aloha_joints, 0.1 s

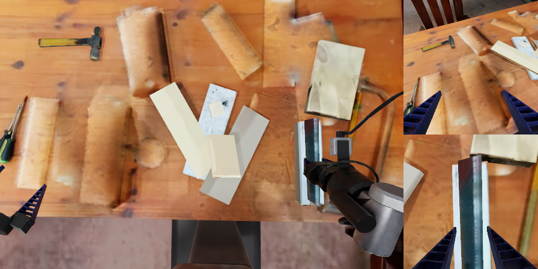R joints -58 -99 86 -141 -38 45 -7, 283 -291 66, 42 7 -90, 1 -100 -8, 52. L joints 66 49 70 -130 126 53 137, 237 418 281, 75 -30 -59, -37 -93 0, 103. Camera 291 5 833, 8 4 -100, 1 -100 -4
[1.160, 0.856, 1.215, -2.269, 2.202, 0.920, 2.398, 1.00, -1.018, -1.733, 1.502, -2.468, -0.662, 0.791, -0.118, 0.50]

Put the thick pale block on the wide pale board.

[1.160, 0.856, 1.215, -2.269, 2.202, 0.920, 2.398, 1.00, -1.014, -1.729, 1.504, -2.469, -0.658, 0.792, -0.113, 0.51]
